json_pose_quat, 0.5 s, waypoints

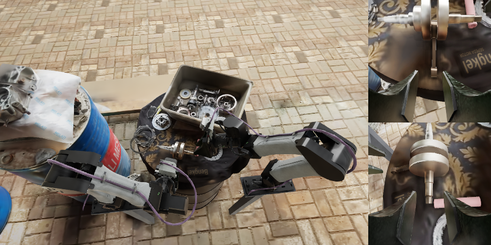R 168 -34 80, 22 91 -37, 92 -31 -23, 40. L 85 86 55, 86 -29 -41, -33 -94 -2, 36. Camera -180 39 865, 52 -3 -85, -10 -99 -2
{"right": {"position": [0.168, -0.034, 0.080], "rotation": [0.402, -0.708, -0.427, -0.394], "gripper": 0.040}, "left": {"position": [0.085, 0.086, 0.055], "rotation": [0.082, 0.827, -0.146, 0.537], "gripper": 0.036}}

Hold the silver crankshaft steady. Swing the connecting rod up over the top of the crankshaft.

{"right": {"position": [0.166, -0.013, 0.041], "rotation": [0.395, -0.710, -0.425, -0.398], "gripper": 0.030}, "left": {"position": [0.098, 0.075, 0.019], "rotation": [0.087, 0.828, -0.145, 0.535], "gripper": 0.026}}
